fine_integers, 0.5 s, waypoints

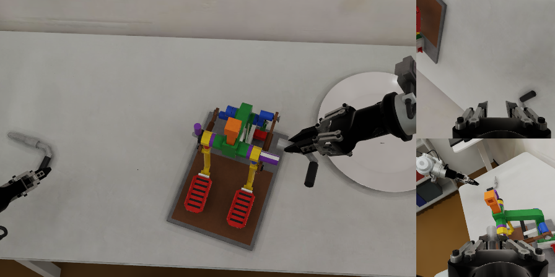R 469 -114 314, -5 76 -64, 91 -24 -35, 19. L 452 375 115, 67 -29 -68, -25 78 -58, 35. Camera 113 -1 1092, 42 3 -91, 8 -100 0
46881,-11443,31410,-19482,-12758,-5369,1900,45240,37467,11521,-5933,23378,-6450,3500

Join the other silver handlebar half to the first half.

46902,-11448,31421,-19481,-12746,-5383,0,45994,41025,7774,134,21818,-3196,3434
